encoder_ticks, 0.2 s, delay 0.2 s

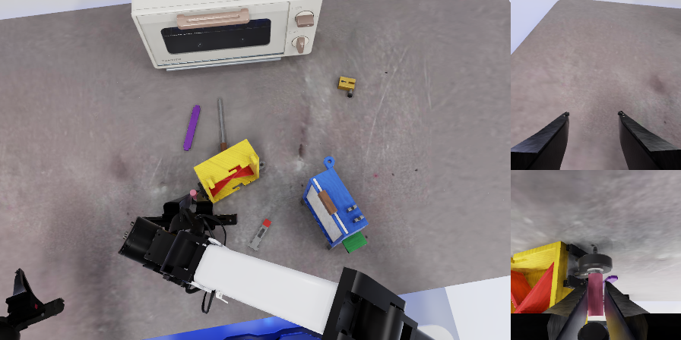R joints 60 136 108 -36 45 -125, 374 102 46, 74 -9 -66, 11 99 -2, 14. L joints 15 30 31 -30 0 0, 237 363 192, 85 22 -48, 25 -97 0, 40. Camera 153 10 764, 34 -4 -94, -14 -99 0
2735,3601,3280,1639,2563,631,14,2214,2393,2403,1708,2052,2045,40

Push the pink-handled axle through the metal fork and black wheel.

2734,3607,3285,1631,2561,632,26,2214,2393,2403,1708,2052,2045,40
